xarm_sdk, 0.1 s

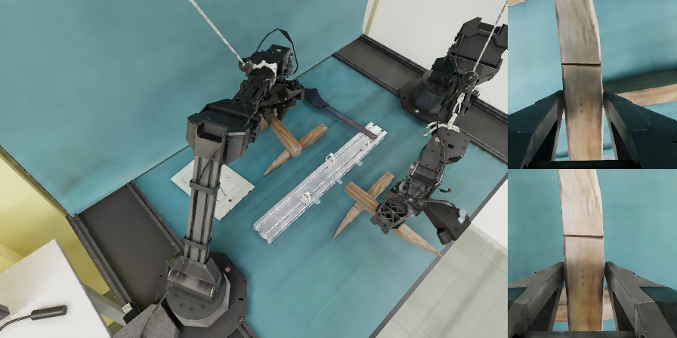R -164 20 67, 1 -2 -100, 0 100 -2, 26. L 228 38 108, -1 3 -100, -24 -97 -3, 26. Camera -211 496 792, 42 -37 -83, -66 -75 0
right.set_servo_cartesian([-163.7, 20.4, 66.9, -179.0, 0.7, -179.9])
right.set_gripper_position(339)
left.set_servo_cartesian([228.2, 38.1, 107.5, -178.2, 1.2, -13.8])
left.set_gripper_position(335)

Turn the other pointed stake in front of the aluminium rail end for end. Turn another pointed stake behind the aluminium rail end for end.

right.set_servo_cartesian([-165.4, 24.2, 73.8, -180.3, 0.3, -207.4])
right.set_gripper_position(0)
left.set_servo_cartesian([228.7, 34.8, 114.6, -178.9, 0.4, -44.3])
left.set_gripper_position(0)
